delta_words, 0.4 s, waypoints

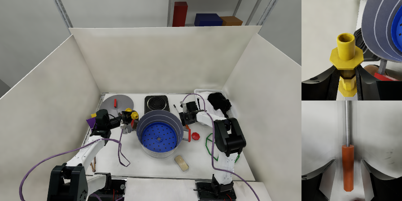R 255 856 499, -14 88 45, 95 0 30, 45. L -124 631 432, 89 13 44, 14 84 -53, 24. Camera 873, -2 76 65, 100 2 0

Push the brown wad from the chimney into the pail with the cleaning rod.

R down 4 near 4 tipaway 0 close 45 L right 0 tipaway 0 close 24
